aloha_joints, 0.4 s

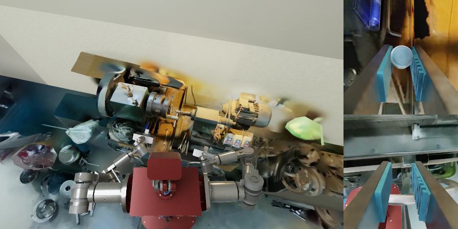R joints 148 -68 -17 115 32 -96 -59, 309 -270 80, 35 -21 -91, -34 -94 9, 20. L joints -98 -93 142 -87 17 69 -42, 470 151 53, 52 -13 -84, -24 -97 0, 18. Camera -92 -20 1406, 48 -1 -88, -1 -100 0
[-1.708, -1.630, 2.485, -1.514, 0.295, 1.206, -0.739, 0.24, 2.585, -1.191, -0.294, 2.014, 0.564, -1.682, -1.024, 0.27]

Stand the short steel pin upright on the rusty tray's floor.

[-1.696, -1.607, 2.797, -1.517, 0.384, 1.285, -1.047, 0.17, 2.585, -1.191, -0.294, 2.014, 0.564, -1.682, -1.024, 0.26]
